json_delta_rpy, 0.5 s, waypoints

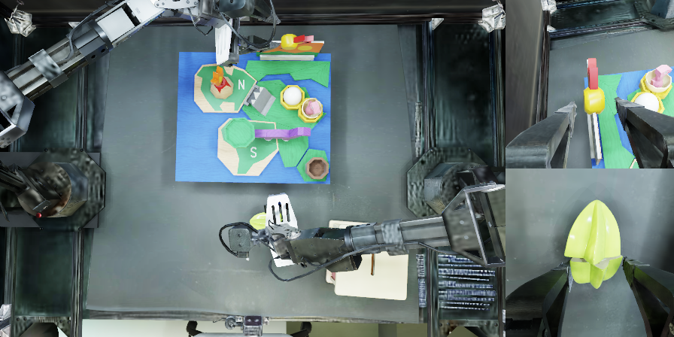R -70 -49 30, 12 18 -98, 98 12 15, 45. L 294 -39 231, -2 -88 -48, -100 5 -6, 35. Camera 6 -14 861, 5 2 -100, 0 -100 -2

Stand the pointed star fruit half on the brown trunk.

{"right": {"position": {"x": 0.4, "y": -1.3, "z": -1.8}, "rotation": {"roll": -0.4, "pitch": 0.0, "yaw": -0.2}, "grip": 1.00}, "left": {"position": {"x": 0.1, "y": 0.0, "z": 0.0}, "rotation": {"roll": 0.0, "pitch": -0.1, "yaw": 0.0}, "grip": 0.59}}
